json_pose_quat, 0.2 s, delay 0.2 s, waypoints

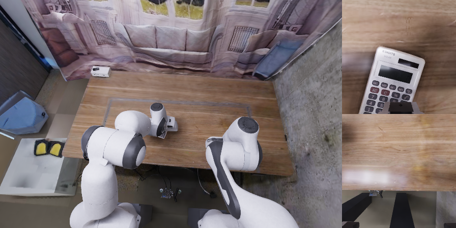R 329 -244 322, 0 0 -100, 0 -100 0, 78. L 511 76 36, -10 -10 -99, 1 -99 10, 0. Camera 67 -2 1149, 46 3 -89, 7 -100 0
{"right": {"position": [0.329, -0.244, 0.322], "rotation": [0.001, -1.000, 0.001, 0.000], "gripper": 0.078}, "left": {"position": [0.511, 0.076, 0.036], "rotation": [0.051, 0.997, 0.002, -0.053], "gripper": 0.000}}

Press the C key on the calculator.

{"left": {"position": [0.513, 0.077, 0.023], "rotation": [0.052, 0.998, 0.001, -0.047]}}
